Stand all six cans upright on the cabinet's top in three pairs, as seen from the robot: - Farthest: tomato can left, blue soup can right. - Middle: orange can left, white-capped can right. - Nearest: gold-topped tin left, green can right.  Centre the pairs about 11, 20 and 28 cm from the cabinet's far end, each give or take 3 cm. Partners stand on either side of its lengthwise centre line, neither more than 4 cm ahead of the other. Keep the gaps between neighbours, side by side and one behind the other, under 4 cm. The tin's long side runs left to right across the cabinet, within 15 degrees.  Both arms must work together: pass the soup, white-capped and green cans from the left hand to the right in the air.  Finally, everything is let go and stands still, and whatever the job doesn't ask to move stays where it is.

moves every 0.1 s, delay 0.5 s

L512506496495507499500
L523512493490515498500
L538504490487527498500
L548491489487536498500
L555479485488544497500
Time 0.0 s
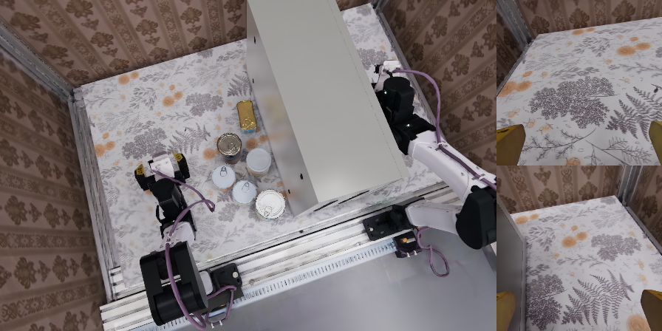C577 R588710365495548587600501505093 L431731310459535584591514539093

L558476481487549495500
L557475482488551495500
L558475481488552494500
L555480482488551493500
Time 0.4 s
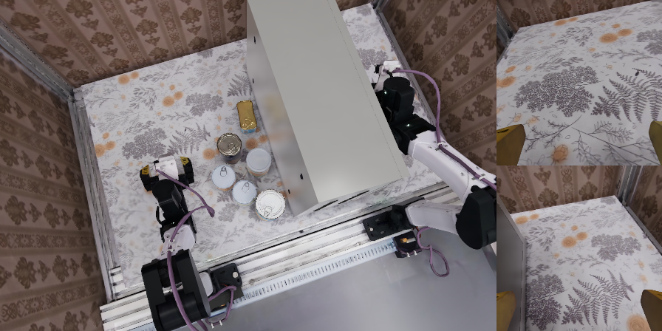C577 R588710365495548587600501505093 L439732308476544587597515520093

L552481482488549492500
L545487487489545491500
L540493488489540491500
L532497493492533491500
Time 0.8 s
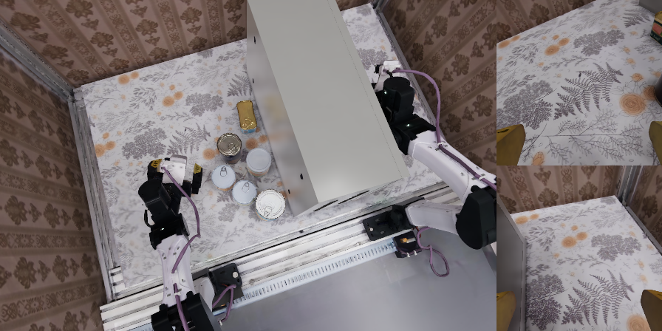C577 R588710365495548587600501505093 L451722305514552584596513476093

L527497498494527492500
L523500504497518494500
L522502510499511495500
L521503506499507495500
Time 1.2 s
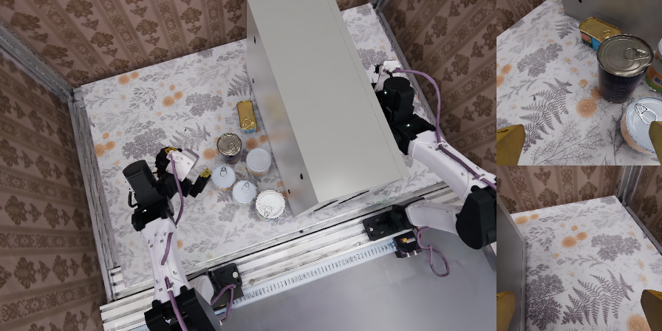C577 R588710365495548587600501505093 L461717306548558566578507437093

L518502504498505495500
L512499504499503495500
L508497503500501495500
L505496502500501496500
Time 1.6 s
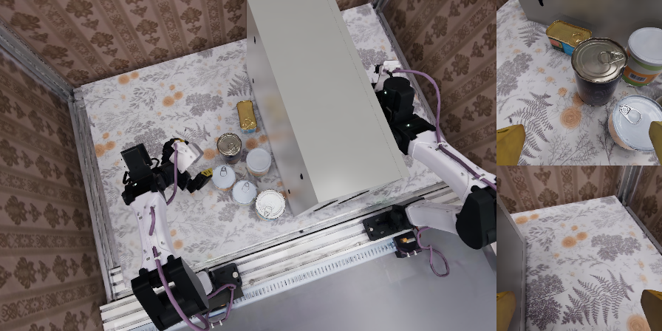C577 R588710365495548587600501505093 L466719309560560553564502424093

L505496501500501496500
L505496500500501496500
L505496500500501496500
L506496500499501496500
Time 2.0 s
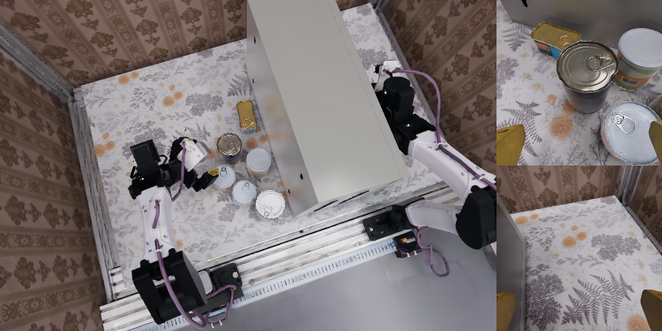C577 R588710365495548587600501505093 L469720309563560550562501421093

L506497500499501496500
L506497500499501496500
L505497500499501496500
L505497500499501496500
L505497500499501496500
L505497500500501496500
L505497500500501496500
L505497500500501496500
L505497500500501496500
L505497500500501496500
L505497499499501496500
L505497499499502496500
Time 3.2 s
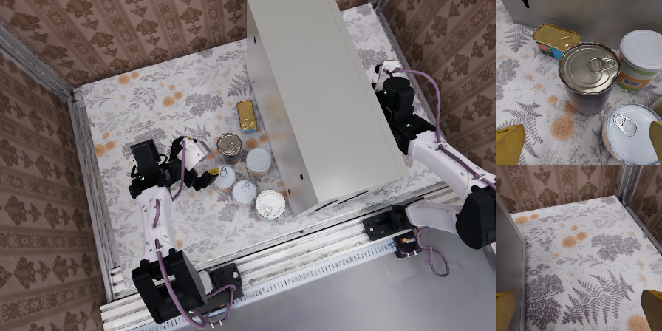C577 R588710365495548587600501505093 L469720310563560550562501422093

L505497499500502496500
L505497499500502496500
L505497499500502496500
L505497499500502496500
L505497499500501496500
L505497499499501497500
R496497497499492500500 L507500505500500498500
R493494495498485499500 L509502511500498499500
R495481490497475501500 L518508519501498498500
R497467486497468502500 L524515524500498497500
R499439481501461506500 L527523523499498497500
R495418476504455509500 L526525523498498498500
R491411468507452509500 L521522520
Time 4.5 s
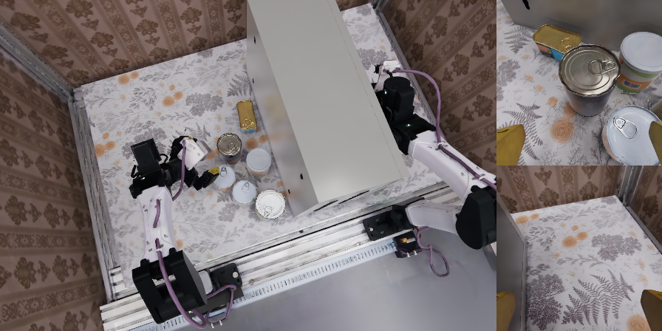C577 R588711365492550587600501509093 L471719311563559551562501422093

R485414460508451509500 L517519518499498500500
R476420449509451507500 L512517513
R470424444510452506500 L510516510
R462433440511453504500 L507513507499498501500
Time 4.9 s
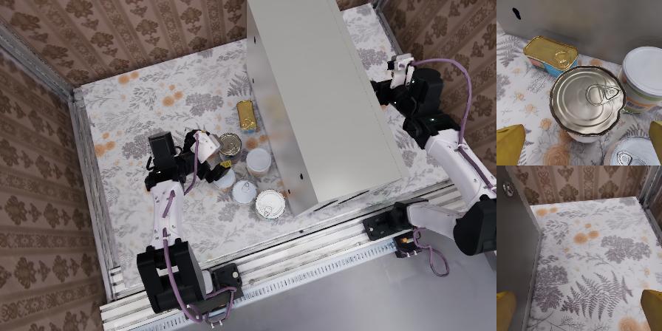C577 R593698363468550581594506533093 L480725317566557549560498420093

R457442437511455502500 L505511504
R452452435510459500500 L501509503498499501491
R450457435511462498500 L500507501498499501491
R443465436510464496500 L499507500498499501460
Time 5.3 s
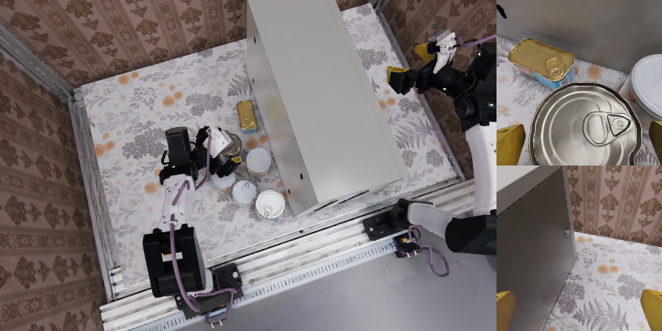C577 R593667355436537568573502568093 L486729321566557548560498420093

R442471439510467494500 L499505500499499501460
R439479442510470493500 L500505499498500500460
R439484445510473491500 L500506498497500500460
R438492451509477491500 L502481501502501499460
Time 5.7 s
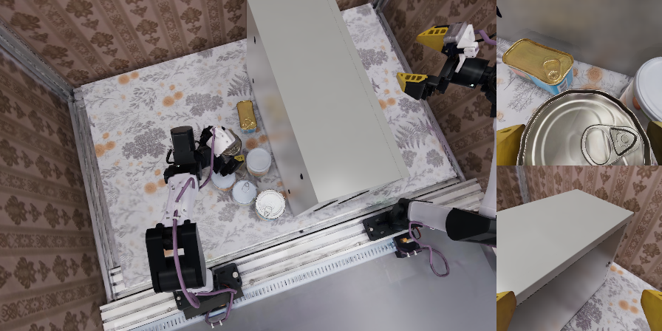C577 R580648341416530545542486590093 L488731321566557548560497420085

R439496457509480490500 L505456504506503498490
R444504467507484492500 L504438502508505498490
R448506475507487493500 L503421499510508499490
R457509486505492495500 L500397502518510501490
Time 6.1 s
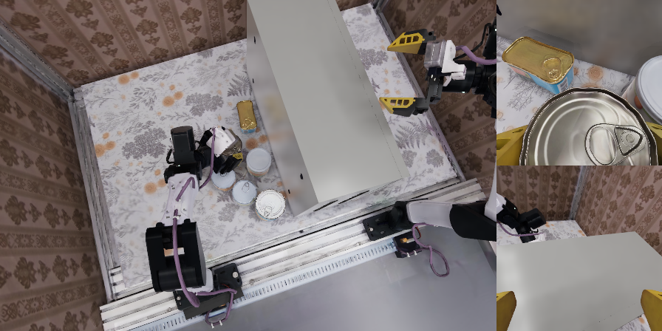C577 R559637322406531516507470595093 L487731321566558548561498420074

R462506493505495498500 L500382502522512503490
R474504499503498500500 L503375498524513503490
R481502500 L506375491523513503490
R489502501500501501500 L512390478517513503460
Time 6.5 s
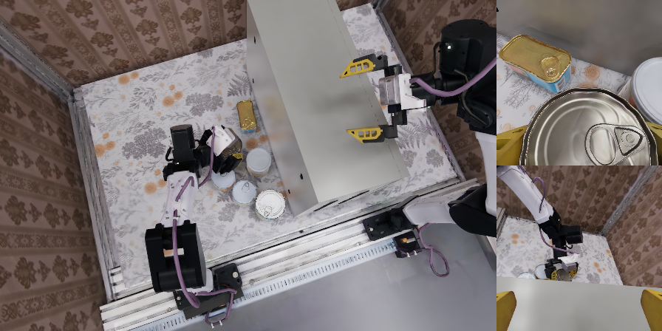C577 R538636306407537495479462590093 L487727321566560545560494420074

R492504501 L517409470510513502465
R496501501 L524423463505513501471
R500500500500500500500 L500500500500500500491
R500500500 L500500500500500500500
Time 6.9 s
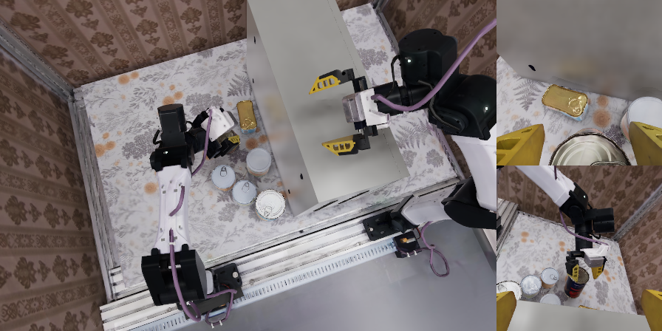C577 R529638303409540490473459587093 L488691326568551553552518416035

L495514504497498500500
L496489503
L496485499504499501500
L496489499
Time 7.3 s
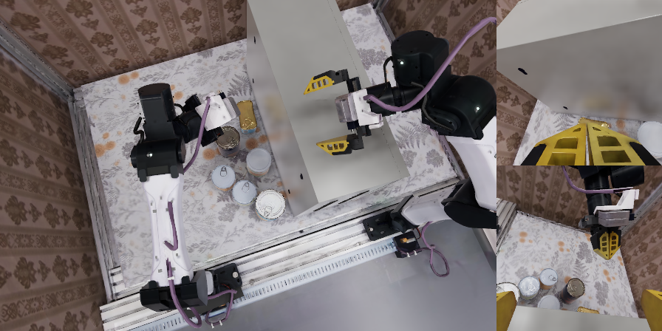C577 R528640304409541490473460588093 L491663322571544555543535417000

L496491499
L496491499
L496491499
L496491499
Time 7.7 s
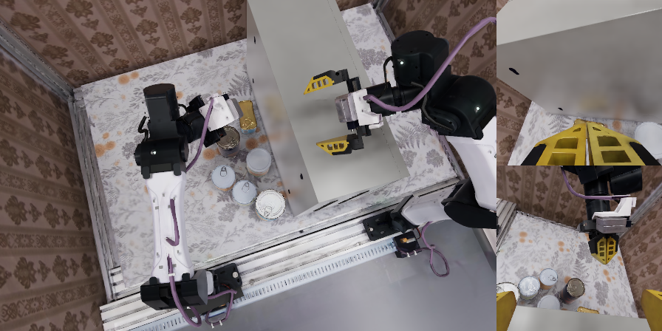C577 R528640304409541490473460588093 L491669324571546553544530415000

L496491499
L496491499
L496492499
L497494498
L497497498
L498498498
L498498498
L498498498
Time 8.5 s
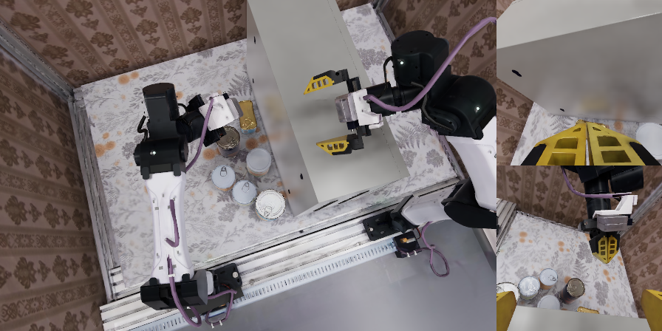C577 R528640304409541490473460588093 L491668324571546554544532416000

L498498498
L498498498
L498499498
L499499498
L500499498
L500499498
L500499498
L500499498
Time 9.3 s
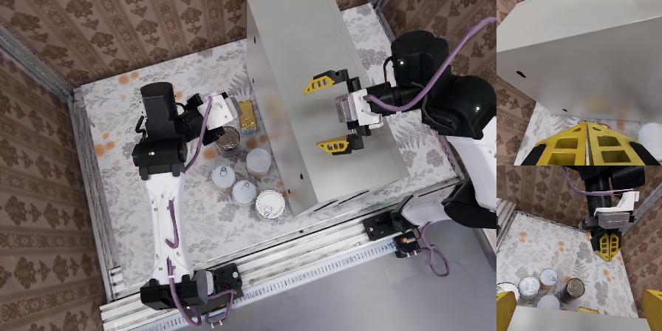C577 R528640304409541490473460588093 L490667324570546554544532416000

L500499498
L500499498
L500499498
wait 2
L496502498502499501500
L493506498504499502500
L485525495500496504517
L478544494496494505517
L471563492489490506540
L466573490485487506540
L467575490482484504540
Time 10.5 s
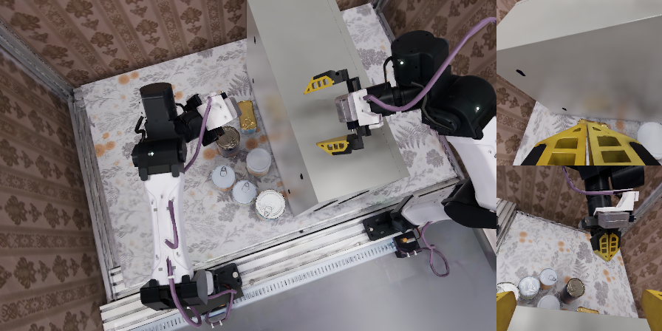C577 R528640304409540490473460588093 L489668323570546555545532416000

L470572492481482503540
L478562498483482501532
L484555503485481499516
L492546509489484497500
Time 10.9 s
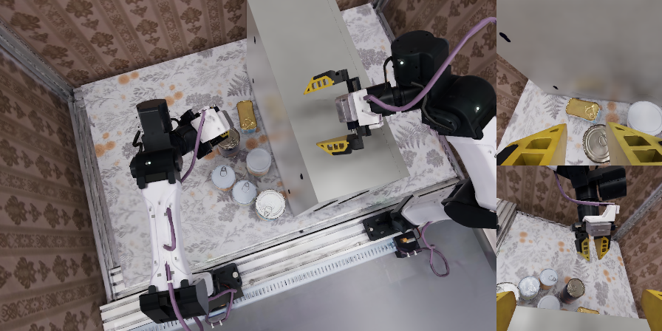C577 R528640304409540490473460588093 L482685318563556554551522417048

L497541512492486496500
L504535516496492497500
L510533518498496498500
L513530515498499498500
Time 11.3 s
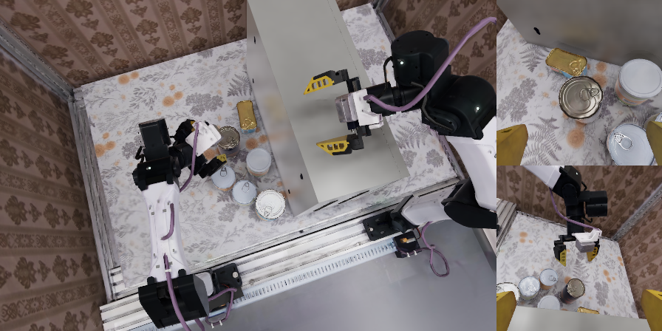C577 R528640304409540490473460588093 L474705314553569550564507423092

L513527510497500498500
L508521506497500498500
L505518504
L505516503
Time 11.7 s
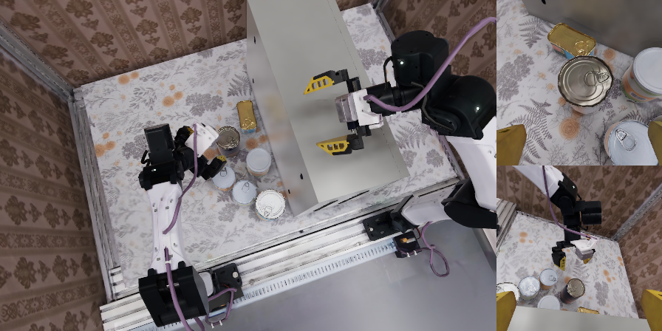C577 R528640304409540490473460588093 L473714316549571551572501430092

L505516503
L505516503
L505516502
L505516502
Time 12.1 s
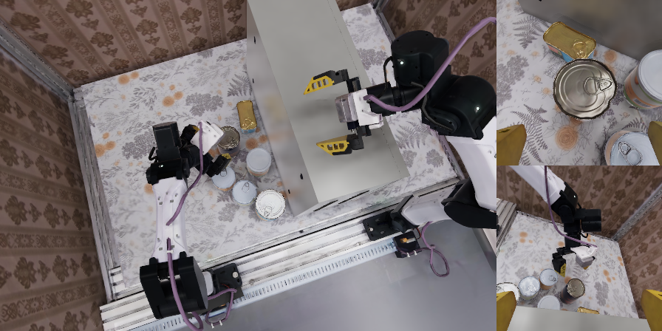C577 R528640304409540490473460588093 L476717317549571551571501430092

L505516502
L505516502
L505516502
L504514502
L502508501
L501502502
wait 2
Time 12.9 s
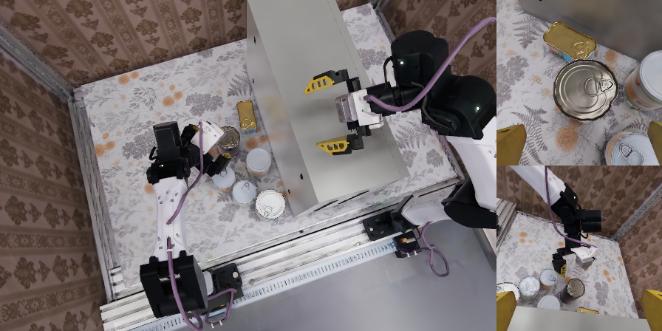C577 R528640304409540490473460588093 L476718318550571550571499430092

hold
hold
R498501493499497500500 L502504505501499501500
R495502486499493499500 L504507511502499501500
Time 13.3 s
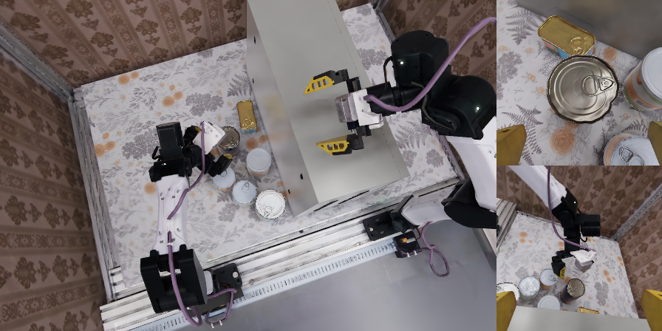C577 R528640304409540490473460588093 L477720318550571549571498430092

R491503480500489499500 L509515517
R487503476500487499500 L512521522502499500500
R483504481500490499500 L513523521
R480504487501494500500 L512521518
R484504491500497499500 L509515515502499500500
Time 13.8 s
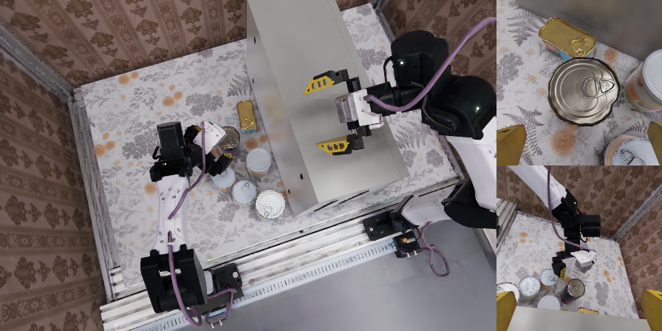C577 R528640303409540489472460587093 L477721319550571550571499430092

R487503495 L508511513
R491503500 L505507510501499501500
R494502502501501500500 L503505507
R495503504 L501502505500499501493
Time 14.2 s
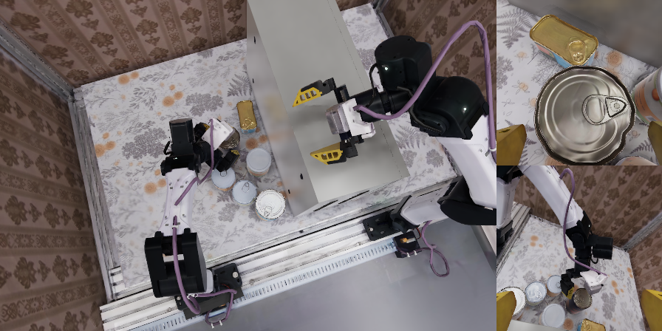C577 R523641297411541479462460583093 L482729324550572549571498429092

R496503504 L499500504501500500493
R496503504 L499499503501500500460
R496503504 L499498503501500500460
R496503504 L499498502501500500460
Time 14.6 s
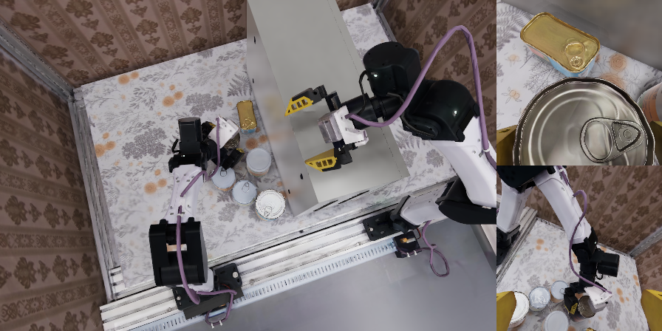C577 R520642295412541476459460582093 L485733326550572549571498429092

R496503504 L499498502501500500460
R496503504 L499498502501500500460
R496503504 L499499502
R496503504 L499499501500500500490
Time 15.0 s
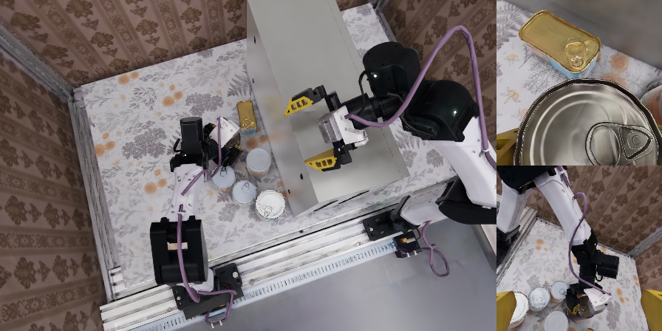C577 R520642295412541476459460582093 L485734326550572549571498430074

R496503504 L502475505504501499490
R496503504 L504450509508502497490
R496503503 L504434504507503497490
R497503503 L505417501507503497490
R498502502 L511394493514507497490
R499502502 L517376483520512497490
R499502502 L522372471524514497490
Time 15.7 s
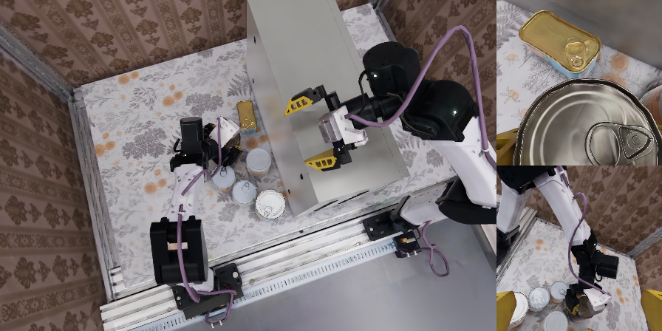C577 R520642295412540476459460582093 L485733326550572548571497430074

R499502501 L527375463525516497490
R499502501 L529383456524517497490
R499502501 L530389453524517498490
R499502501 L529394451523517498490
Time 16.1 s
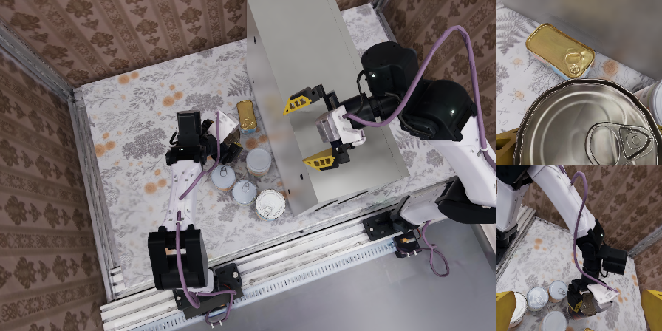C577 R520642295412541476459459582093 L485718324550573547571497429074

R499502501 L529397448522517499490
R499502501 L528400446521516499490
L528404445521516499490
R499501501 L526410446520515499490
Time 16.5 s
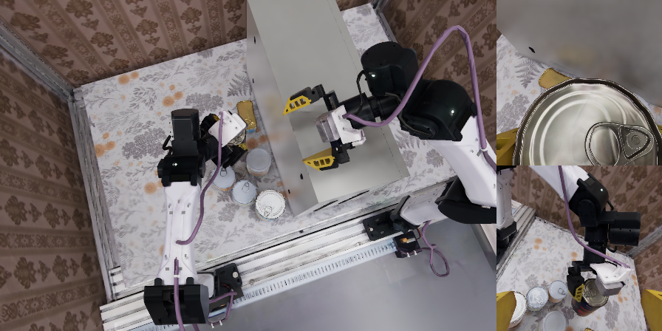C577 R520642295412541477459459582093 L491691315554566552563509423074

L523415449519514500490
L519423456518512499490
L515432463518510499490
L509447475516507499490
